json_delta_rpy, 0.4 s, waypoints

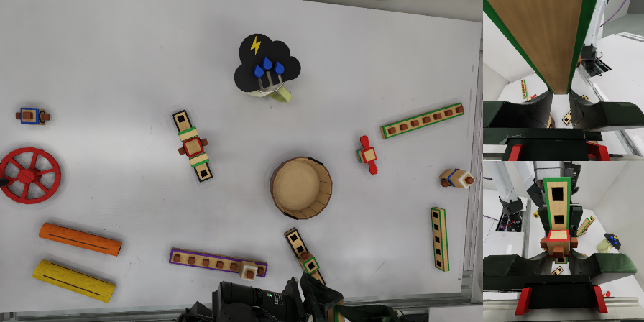R 177 -35 266, 22 97 -11, 94 -18 29, 31. L 187 -32 236, -23 -97 3, -92 21 -32, 31. Camera 449 208 702, -5 -17 -98, 4 -99 16

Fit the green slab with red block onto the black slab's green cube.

{"right": {"position": {"x": -6.7, "y": -1.3, "z": 14.2}, "rotation": {"roll": 1.9, "pitch": -0.6, "yaw": 1.3}, "grip": 0.51}, "left": {"position": {"x": 28.5, "y": 30.6, "z": -73.7}, "rotation": {"roll": 10.3, "pitch": 7.4, "yaw": 8.1}, "grip": 0.23}}
